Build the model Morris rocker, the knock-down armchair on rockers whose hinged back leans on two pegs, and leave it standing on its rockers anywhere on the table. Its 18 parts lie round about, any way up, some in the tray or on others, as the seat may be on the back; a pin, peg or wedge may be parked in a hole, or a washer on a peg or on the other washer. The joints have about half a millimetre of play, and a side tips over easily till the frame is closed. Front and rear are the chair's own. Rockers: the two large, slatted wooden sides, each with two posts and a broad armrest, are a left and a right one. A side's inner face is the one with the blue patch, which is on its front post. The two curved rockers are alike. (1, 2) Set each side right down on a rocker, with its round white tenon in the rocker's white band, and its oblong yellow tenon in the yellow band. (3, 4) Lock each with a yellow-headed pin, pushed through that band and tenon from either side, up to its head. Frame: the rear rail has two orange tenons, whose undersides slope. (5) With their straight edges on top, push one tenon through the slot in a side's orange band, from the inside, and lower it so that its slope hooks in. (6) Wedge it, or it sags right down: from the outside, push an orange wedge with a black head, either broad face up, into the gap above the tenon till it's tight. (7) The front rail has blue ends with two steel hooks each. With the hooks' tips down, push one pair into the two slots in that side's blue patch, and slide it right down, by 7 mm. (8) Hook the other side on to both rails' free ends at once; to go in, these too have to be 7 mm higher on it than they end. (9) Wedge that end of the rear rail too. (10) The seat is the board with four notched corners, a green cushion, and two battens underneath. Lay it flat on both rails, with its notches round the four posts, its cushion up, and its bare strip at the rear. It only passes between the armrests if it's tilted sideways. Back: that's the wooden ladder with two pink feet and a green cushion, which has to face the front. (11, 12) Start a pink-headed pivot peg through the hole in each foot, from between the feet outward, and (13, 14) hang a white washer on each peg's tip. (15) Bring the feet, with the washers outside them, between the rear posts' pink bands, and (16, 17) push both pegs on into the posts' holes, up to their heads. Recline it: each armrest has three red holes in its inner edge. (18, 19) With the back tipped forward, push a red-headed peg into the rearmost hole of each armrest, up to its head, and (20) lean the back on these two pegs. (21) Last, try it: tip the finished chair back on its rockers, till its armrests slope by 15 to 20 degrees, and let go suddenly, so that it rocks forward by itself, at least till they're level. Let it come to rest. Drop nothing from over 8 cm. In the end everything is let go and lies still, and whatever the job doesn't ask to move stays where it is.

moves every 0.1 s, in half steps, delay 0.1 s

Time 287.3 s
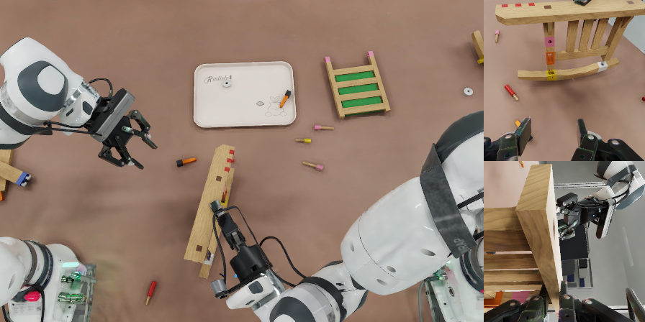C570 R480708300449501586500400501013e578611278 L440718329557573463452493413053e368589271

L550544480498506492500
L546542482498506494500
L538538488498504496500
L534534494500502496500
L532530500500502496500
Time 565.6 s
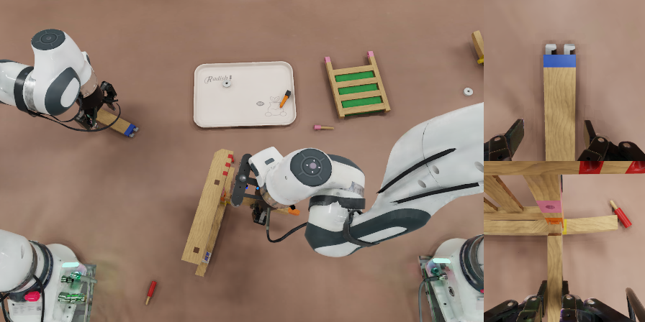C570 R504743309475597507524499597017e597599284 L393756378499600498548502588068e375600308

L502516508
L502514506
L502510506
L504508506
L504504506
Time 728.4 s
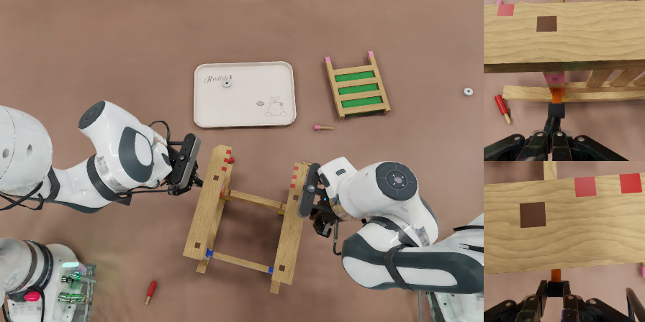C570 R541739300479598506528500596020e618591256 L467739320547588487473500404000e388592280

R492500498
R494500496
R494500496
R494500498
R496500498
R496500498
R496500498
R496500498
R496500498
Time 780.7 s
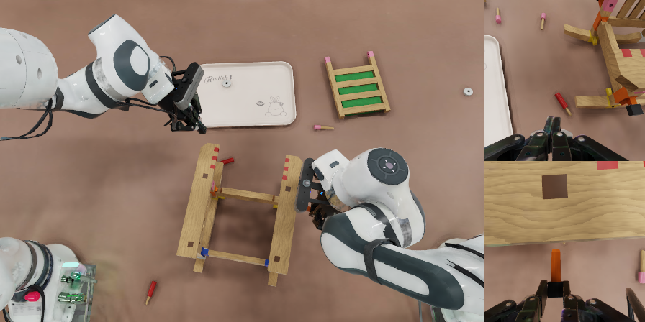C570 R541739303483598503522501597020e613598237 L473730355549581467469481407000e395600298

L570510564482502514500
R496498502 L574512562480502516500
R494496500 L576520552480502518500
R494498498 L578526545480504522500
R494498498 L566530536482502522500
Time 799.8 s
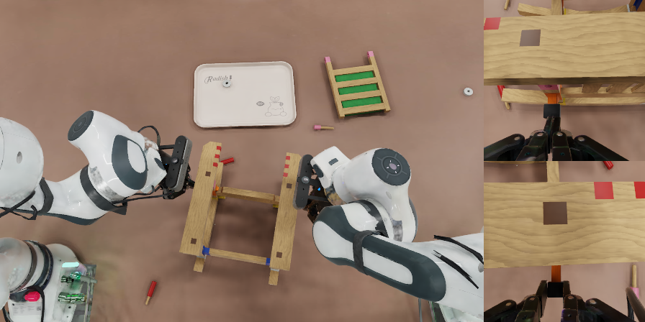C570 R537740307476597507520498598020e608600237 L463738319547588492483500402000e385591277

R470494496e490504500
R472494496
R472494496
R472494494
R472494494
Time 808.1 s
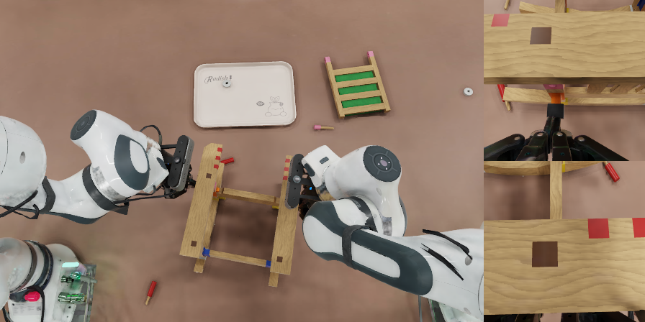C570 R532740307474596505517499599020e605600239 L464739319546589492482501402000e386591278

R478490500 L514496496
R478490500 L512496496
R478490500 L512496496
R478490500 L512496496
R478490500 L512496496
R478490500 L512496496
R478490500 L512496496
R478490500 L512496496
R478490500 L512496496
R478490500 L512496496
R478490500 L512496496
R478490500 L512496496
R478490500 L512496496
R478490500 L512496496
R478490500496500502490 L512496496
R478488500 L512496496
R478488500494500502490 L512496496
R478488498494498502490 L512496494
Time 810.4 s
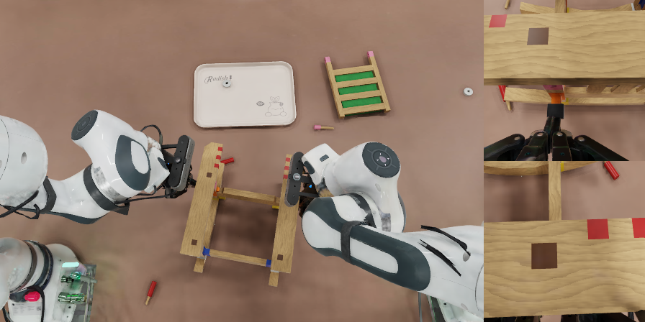C570 R532740307474596503519502598020e604600239 L464739320546589493482501402000e386591278

R478486498 L512496494
R478486498 L512496494
R478486498 L512496494
R478486498 L512496494
R478486498 L512496494
R478486498 L512496494
R478486498 L512496494
R478486498 L512496494
R478486498 L512496494
R478486498 L512496494
R478486498 L512496494
R482490496 L508496494
R488492496 L506496494
R492494496 L502496494
R496496496 L498496496
R496496494496496502514 L498496496
R496496494496496502512 L498496496
R496496494496496502512 L498496496
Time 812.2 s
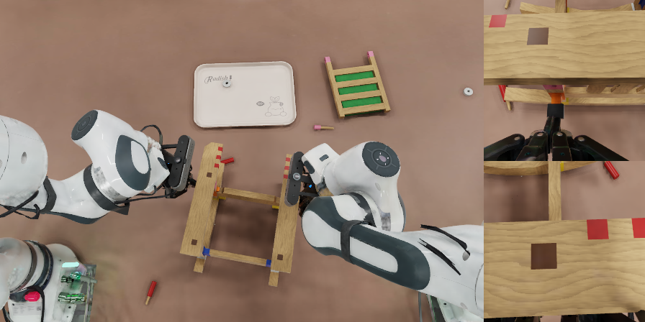C570 R532740307474596503519502598024e604600239 L464739320546589493482501402000e386591278

R498496496496496502507 L498496494
L492500494
L488502494
L488502494
L488502494
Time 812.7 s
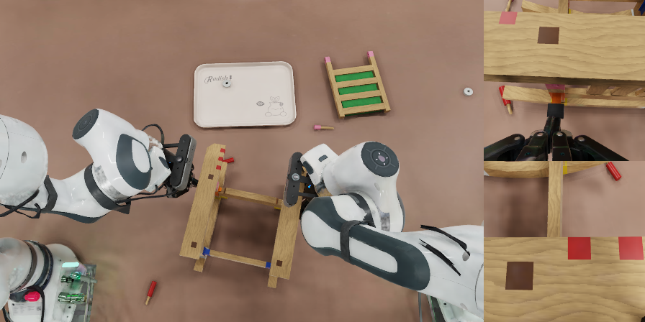C570 R531740307473596503518502598032e604600239 L465738320547588492482501402000e386591278

L488502496
R502500496 L488502496
R502500494 L488500496
R504502494 L490500500
R506502496 L492498502
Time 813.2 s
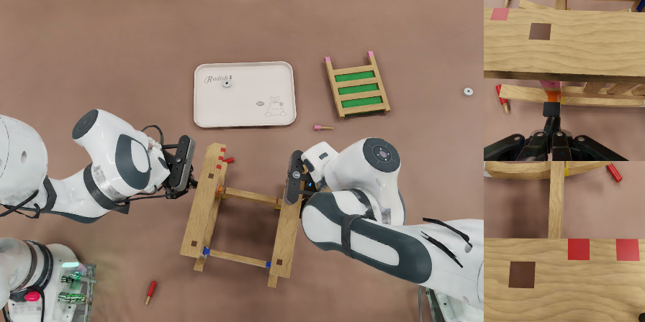C570 R531739307472596500517504598032e605599241 L465739319546588491482500402000e386591278

R510502498 L496496502
R514502500 L498496504
R516502502 L498498504
R516502502
R516502504504502502500
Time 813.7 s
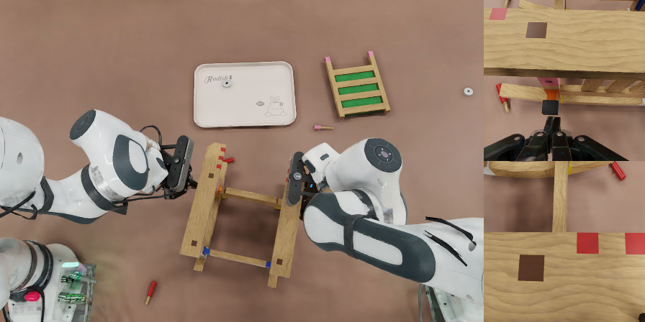C570 R532739306473596500516505598032e606599242 L464738318547588492482500402000e385591277

R516502504 L500502504
R518500504506502510500 L500502504
R520500502506504514500
R516500500506504514500
R518502498506506516500
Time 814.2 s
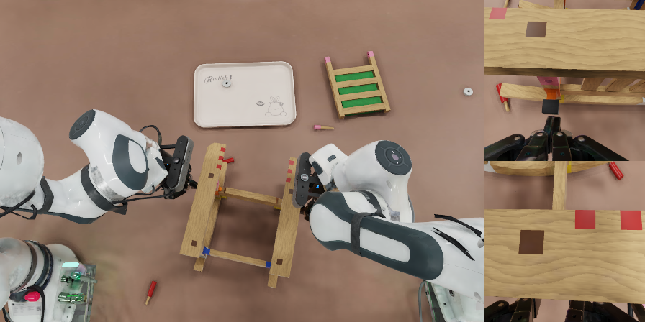C570 R535739306469595501515504599032e608597243 L464738319547588492482500402000e385591277

R516500500506506518500
R514500502506506516500
R514498504506506516500
R512498504506506514500
R508496506506506512468
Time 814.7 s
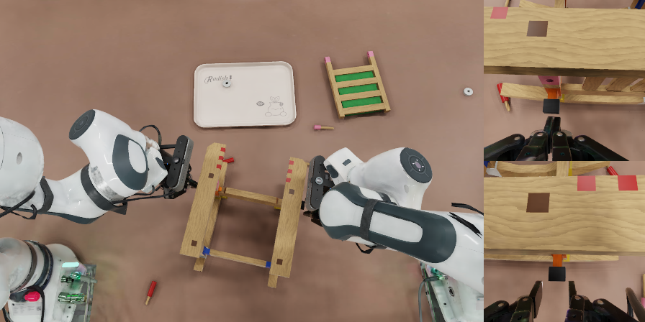C570 R537740305460592503516504599032e611596245 L464738319546588492482501402000e385591277

R506496506506506508468
R502494508506506504469
R500494508506506504483
R498494508506506504500
R498494510506506504500
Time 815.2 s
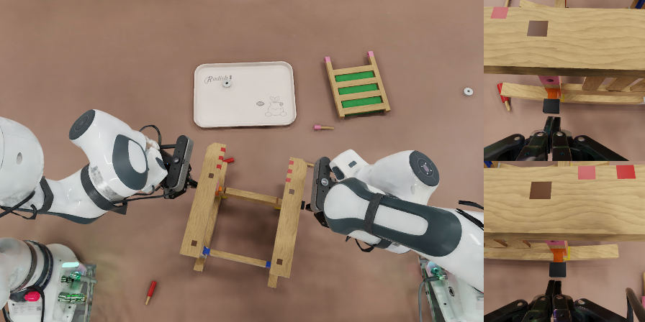C570 R538740305458591503516504599000e611596244 L464738319546588492482501402000e385591277

R500494510506504502500
R500496508
R500496506
R500496504
R500496504
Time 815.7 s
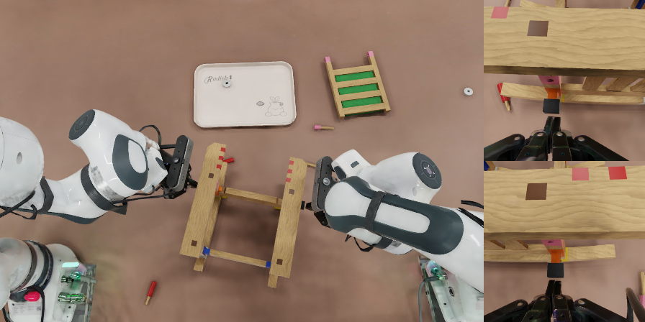C570 R538740305457590505518503598000e612596244 L464738319547588492482501402000e385591277

R500498504
hold
hold
hold
hold
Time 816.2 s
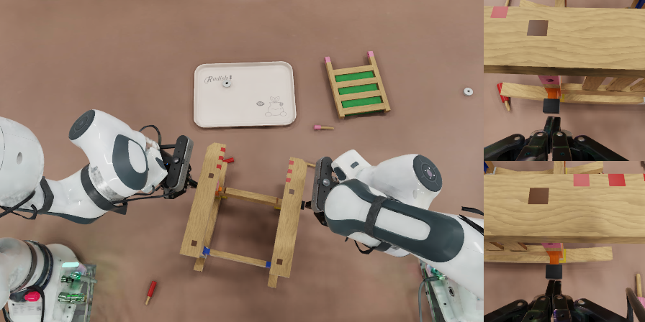C570 R538739306458590507517500599000e612597242 L464738319546588492482501402000e385591277

hold
hold
hold
hold
hold
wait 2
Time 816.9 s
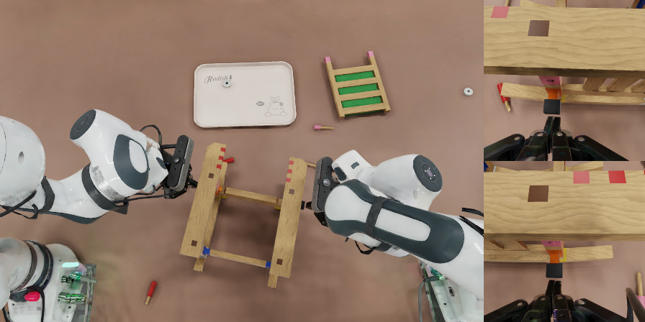C570 R538739306458590507518501598000e612597241 L464738319546588492482501402000e386591277

hold
hold
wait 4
R496500498500502500500 L502500502500502500500
R494500496 L502500504500504502500
R492500494502506500500 L504500508500506502500
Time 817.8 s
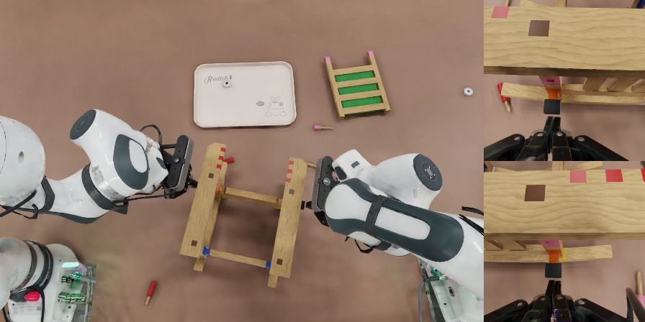C570 R538739306458590507518501598000e611597241 L464738319547588492482501402000e386591278

R492498494504508502500 L504502508500508502500
R490496498504508502500 L504502506498508502500
R488494504504506502500e498498508 L504502502498506502500
R486492508504504502500e498496514 L504502498
R484490510504504502500 L506502496
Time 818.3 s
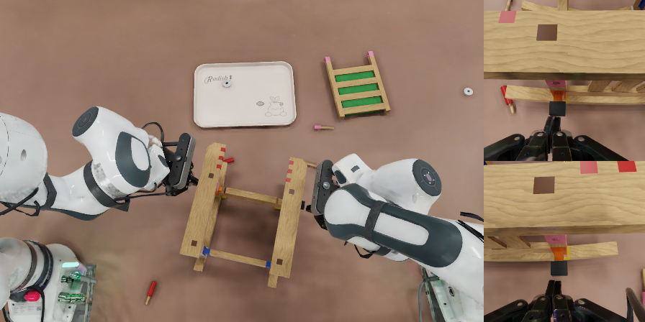C570 R538740304458590507520502598000e611597241 L465738321546588492480502402000e387592278

R480492508 L506502494
R480492508 L508502494
R480494506 L510502492
R480494506 L510502492
R480494504 L510500490
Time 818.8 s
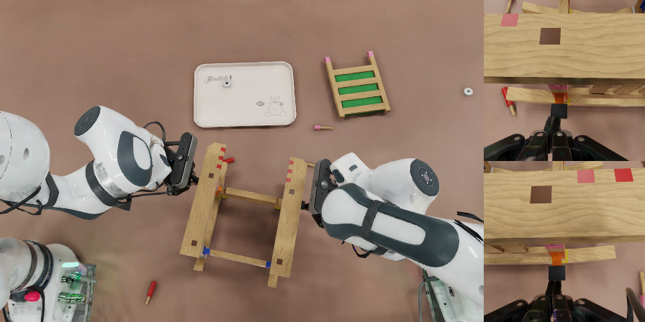C570 R537740305458590508520501598000e610597241 L466738321546588492480502402000e387592279

R482492504e496490532 L512500490
R482492504e500490530 L512500490
R482490504 L512500490
R482492502 L512500490
R482492502 L512500490
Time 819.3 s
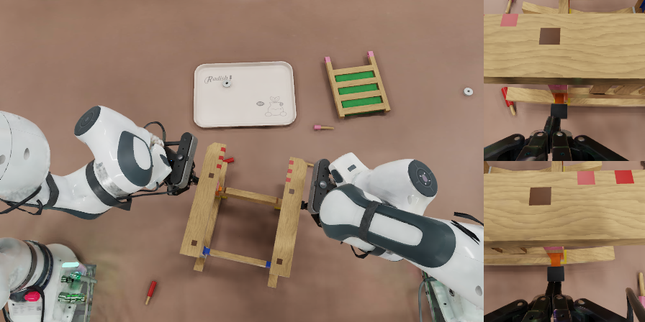C570 R537740306458590509521500598000e610597242 L466738321546588492479502402000e387592279

R484492498 L510500490
R484494498 L510500490
R486494498 L510500490
R486494498 L510500490
R486494500 L510500490
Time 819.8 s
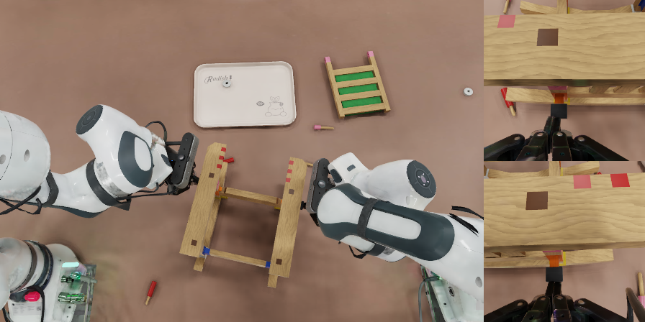C570 R536740306459591509523500597000e610596245 L466738321545589492478502402000e387592279

R488494500 L510500490
R488494500 L510500490
R488494500 L510500490
R488494500 L510500488
R488494500 L510500490
R488494500 L510500490
R488494500 L510500488
R488494500 L510500488
R490494500 L508500490
R492494500 L506500490
R494494498 L502500492
R496494498 L498500492
R500492498 L494500494
R502492496e512494506 L490500494
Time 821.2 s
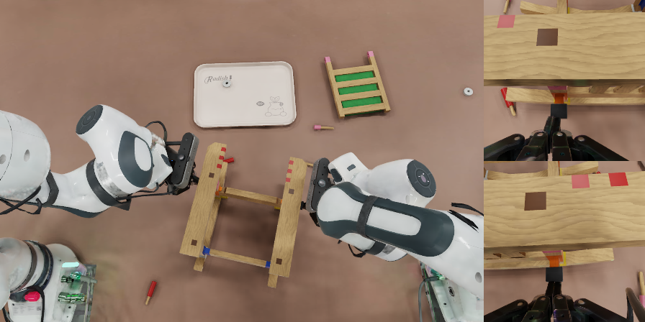C570 R536740305458590509524501597000e610596246 L466738321545589492478502402000e387592279

R506492496502496500500e516494506 L484496496
R508492494 L478494496
R512492494 L472488498
R514494494 L466484500
R518494492502494498500 L462478500
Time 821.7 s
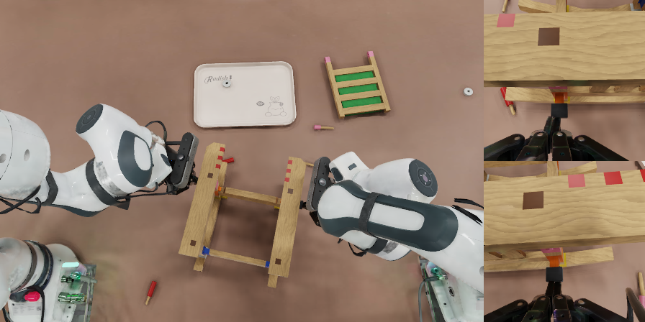C570 R535739306457590509525502597000e611595248 L465739321545589491477501403000e387592279

R524496492502494496500 L458472502
R528498490502494496500 L456470500
R534502490502494494500 L454470498
R540504490502494492500e526498484 L458474494
R546506490502494492500e526498482 L462480494
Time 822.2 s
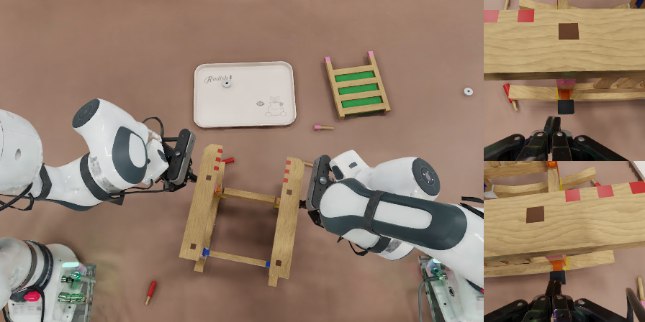C570 R534736305455589509524503597000e614594248 L463737323545589491477501403000e385591278

R550508490502494490500 L466482492
R554510488502494490500 L468486494
R554510490504494488500 L470486494
R552510490504494490500 L470486494
R552508492504496490500 L474484496
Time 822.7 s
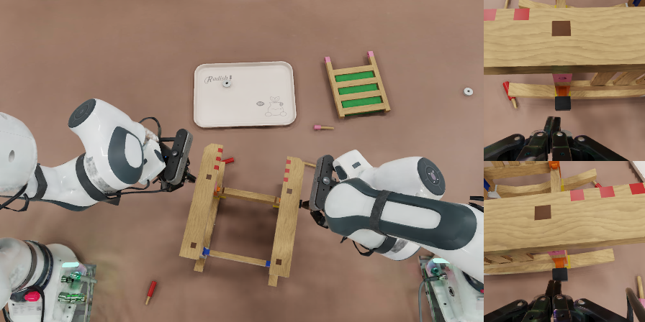C570 R535735305454589508523503597000e616594248 L461737322544589490478500403000e383591277

R550504494504496490500 L482484498
R550502496504496490500 L492486500
R548502496504496490500e532506460 L500490500
R546502496504496492500e528506460 L504498500
R544504496504496492500 L506502502
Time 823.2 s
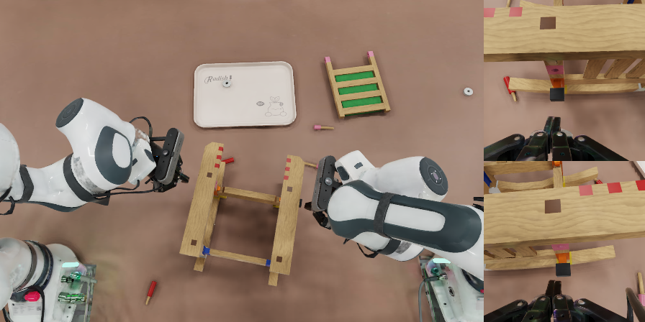C570 R537735304455589508523504597000e617593248 L459734322546588490479500402000e379590274

R544504496506496492500 L504506502
R542506496506496492500 L504506502
R542506498506496492500 L504506502
R538502500506498492500 L504506502
R526496506506500494500 L504506502
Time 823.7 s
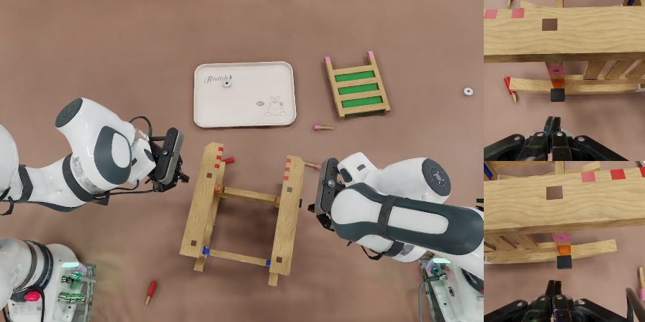C570 R540737303458590507522503598000e619593247 L459734322546588490479501402000e379590274

R514492508 L504506502
R502490508 L504506502
R498492506 L506506502
R496496502 L506504502
L506502504
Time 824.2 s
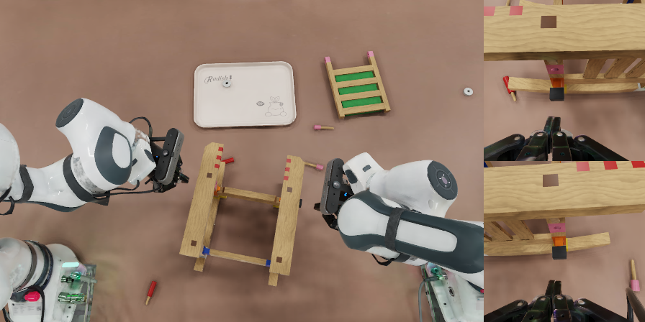C570 R542735304458590510522499597000e621594243 L458735321545588490479500402000e379590274

R498504498 L506500502
R498504498
R498504498
R498504498
R498504498
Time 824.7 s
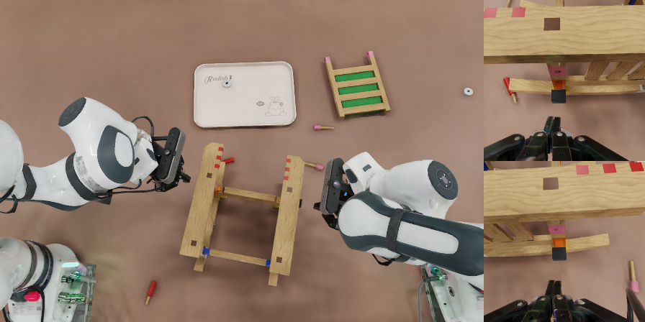C570 R542735304458590510522499597000e621594242 L459735322546588490478500402000e380590275

R498504498
R498504498
R498504498
R506504522498502500500 L482488514500498504500
R514502544498506500500 L466478526500496506500
R524500570498508500500 L448464542500490506500
R529500588498510500500 L434450552500488506500
R533498592498510500500 L428444548498488504500
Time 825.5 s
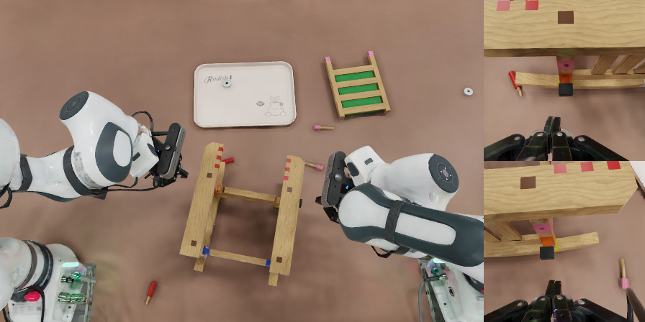C570 R545735311460591512526499596000e619594244 L456733328541591492480500402000e378590274

R537500592498510500500 L422438539498488504500
R539502590498508500500e486484574 L418438533498488504500
R539502590498508500500e489484578 L416438533498486506500
R526502566 L432454518498490504500
R528502566498504502500 L432454520498490504500
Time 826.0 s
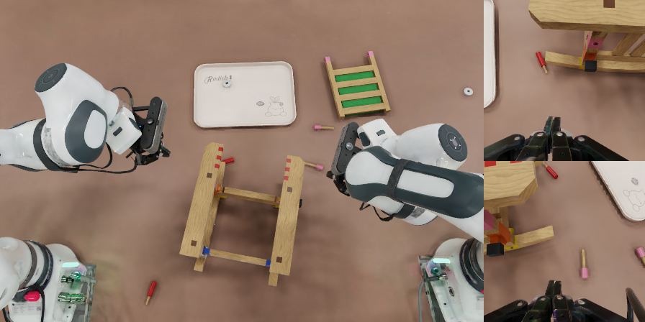C570 R554734327463592515535499594000e617593250 L445724338537593495487500401000e370589267

R532500570500504502500 L430456522496490504500
R539496582500506502500 L424452530496488506500
R528496568 L438458522496490504500
R532498568500504504500 L440454526498490504500
R538500570500504504500 L440450530498490506500
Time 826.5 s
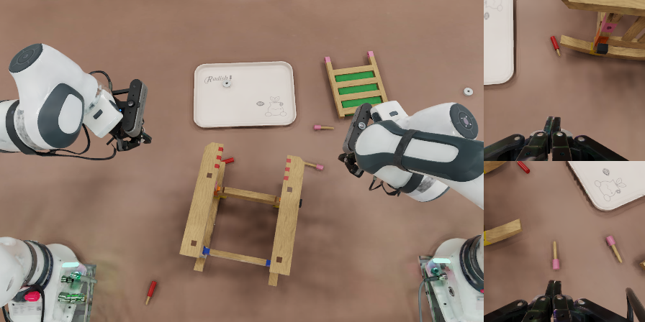C570 R562734337465592517540499592000e616592256 L435718344534594497493499400000e366589261

R547500578500506504500 L432444538498488508500
R536500564 L446452530498490504500
R540500564500504504526 L444450532498490504500
R546500564500504502526 L440450532496490506500
R556500570500504502526 L430446538496490508500
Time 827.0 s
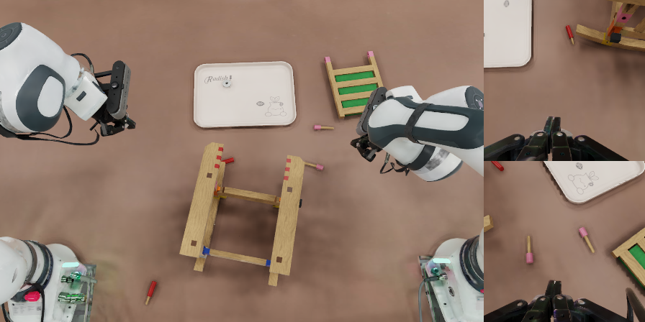C570 R571734347466592519545498589012e616591261 L425711351529596499499500400000e365590257

R542500558500504502514 L444454530496492506500
R548500558500504504500 L442452532498490506500
R554500558502504504500 L440452532498490506500
R568500564502504502500 L430446538496488508500
R552502554 L442454526496490506500
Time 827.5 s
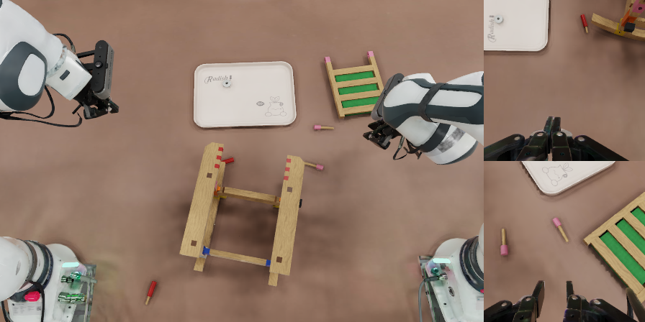C570 R583734356469593521550497587027e616591265 L416704359525597501504500400000e366590256

R556502552500504504500 L440452530496490506500
R562504552500504504500 L438452532498490506500
R574502556500506502500 L430448538498488508500
R558502548 L444458528496492506500
R562502546502504504500 L444458528496492506500
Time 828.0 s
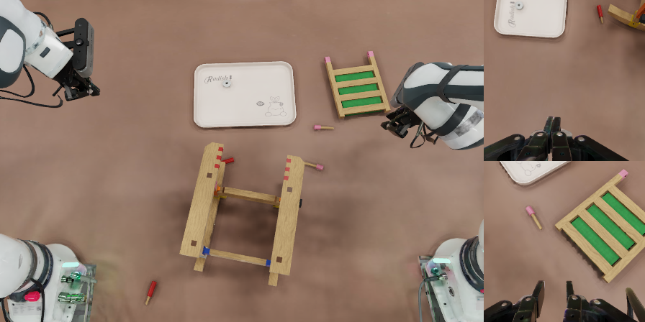C570 R596734363471593522555498583027e618590269 L406697367521598503510501401000e367590256

R566504544502504504500 L442458530496490506500
R580504547502504502500 L436456536494490508500
R564504540 L446466528494492506500
R568504538502502502500 L454472526494492506500
R574504536502504502500 L458478524494492506500
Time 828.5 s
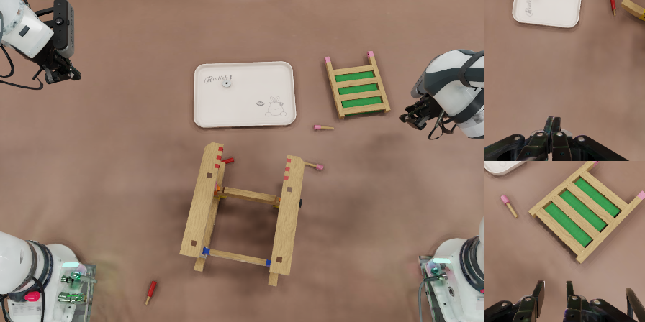C570 R608734367473593523559497580027e620590273 L398690373517598505515502401000e367590256

R586504537502506502500 L458480524494492506500
R568504530 L464484518494494504500
R572506528502502502500 L472490510494496502500
R578506527502502502500 L480496502494498502500
R590506527500504502500 L484498498494500502500
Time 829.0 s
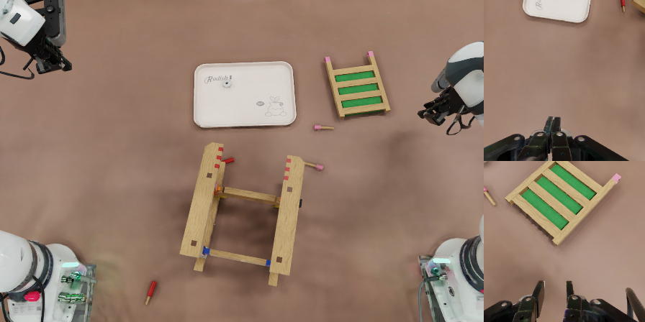C570 R622734369475594524564497577027e623590276 L395688376515599506518503402000e368590258

R572506524 L486498496494500502500
R576506520502504502500 L486498498494500502500
R582508519502504502500 L488498500
R594508515502504500500 L490498502
R576506514 L496500502
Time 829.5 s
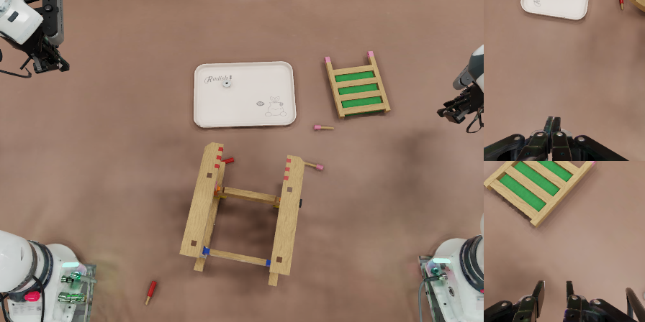C570 R636735370478594525568497573027e626590278 L393687376514599503518501402000e368590258

R578508511502502502500
R582508507502504502500
R594508503502504502500
R576508506
R580508503502502502500
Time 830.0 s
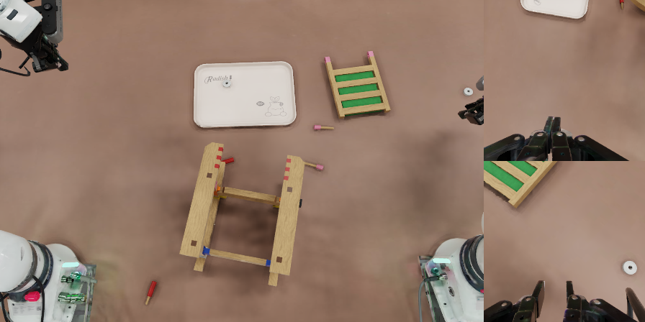C570 R650735368479595525572497569027e629590280 L393687376514599503518500402000e368590259

R584510499502504500500
R596510493500506500500
R576510496
R580510491502502502500
R582510487502502500500
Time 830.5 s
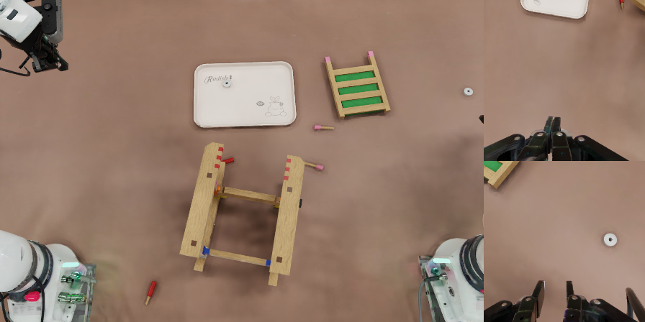C570 R663736365481595525576498565027e632590281 L393687376514599503518500402000e368590259

R594512479500504500500
R576510486
R578510483502502502500
R580512477502502502500
R590512469500504500500
